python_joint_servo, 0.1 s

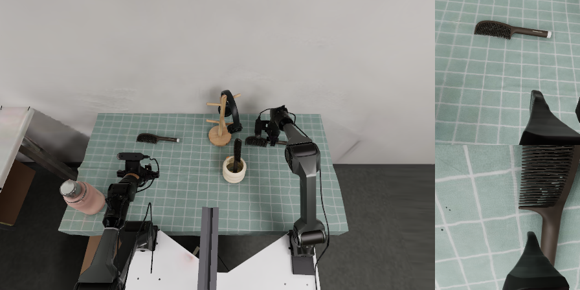R joints 10 135 -102 -1 58 -73, 466 -230 52, 4 -7 -100, 99 -12 5, 41. L joints 0 42 -27 -1 35 1, 224 302 227, 68 1 -73, 1 -100 0, 34. Camera -131 20 1099, 47 1 -88, 3 -100 1
right.servo_j([0.176, 2.352, -1.789, -0.016, 1.015, -1.281])
right.gripper.move(0.041)
left.servo_j([0.005, 0.730, -0.468, -0.012, 0.612, 0.021])
left.gripper.move(0.034)

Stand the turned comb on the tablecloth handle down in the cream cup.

right.servo_j([0.173, 2.354, -1.778, -0.012, 0.996, -1.285])
right.gripper.move(0.042)
